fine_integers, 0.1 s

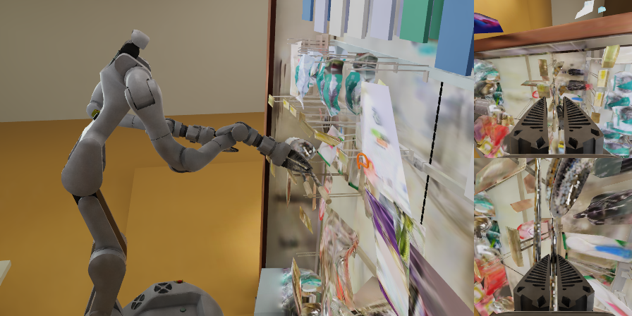R 698 -101 103, 85 -21 -49, 49 -5 87, 15. L 439 157 143, 94 -25 -24, 24 -6 97, 42. Base. Camera 44 -1823 816, 18 92 -34, 98 -20 0
69796,-10081,10280,16693,13995,7518,1454,43881,15656,14299,15219,11680,9118,4195,0,0,0

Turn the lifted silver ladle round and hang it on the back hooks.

72915,-9972,9012,17195,14340,7115,0,43883,15658,14301,15221,11683,9134,4426,-3,-3,4
